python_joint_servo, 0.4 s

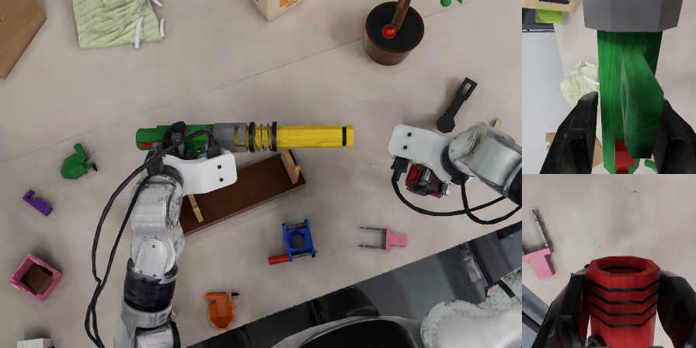R joints -84 -95 100 -15 62 43 34, 233 -251 79, 17 18 -97, 76 -65 1, 41. L joints -39 26 -16 -10 53 16 -72, 386 73 146, 71 -32 -62, -62 13 -78, 30. Camera 66 65 940, 28 -10 -96, -33 -94 0
right.servo_j([-1.473, -1.650, 1.738, -0.269, 1.089, 0.749, 0.602])
right.gripper.move(0.041)
left.servo_j([-0.675, 0.453, -0.276, -0.174, 0.923, 0.280, -1.251])
left.gripper.move(0.030)

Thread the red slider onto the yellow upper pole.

right.servo_j([-1.799, -1.463, 1.637, -0.278, 0.907, 1.031, 0.939])
right.gripper.move(0.000)
left.gripper.move(0.000)
